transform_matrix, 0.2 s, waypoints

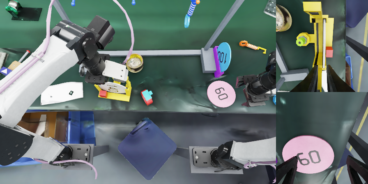R 252 -426 64, -4 3 -100, -99 -14 3, 75. L 280 137 172, 0 -9 -100, -99 12 -1, 13. Camera 55 3 715, 30 2 -95, 2 -100 -2
right matrix: 0.143 -0.989 -0.037 0.252 -0.989 -0.144 0.028 -0.426 -0.033 0.033 -0.999 0.064; gripper: 0.075
left matrix: -0.120 -0.993 0.003 0.280 -0.989 0.119 -0.091 0.137 0.090 -0.014 -0.996 0.172; gripper: 0.013

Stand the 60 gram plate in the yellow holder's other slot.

right matrix: 0.224 -0.975 0.006 0.293 -0.975 -0.224 0.003 -0.445 -0.002 -0.007 -1.000 0.050; gripper: 0.076
left matrix: -0.124 -0.992 0.008 0.277 -0.988 0.123 -0.088 0.139 0.086 -0.019 -0.996 0.182
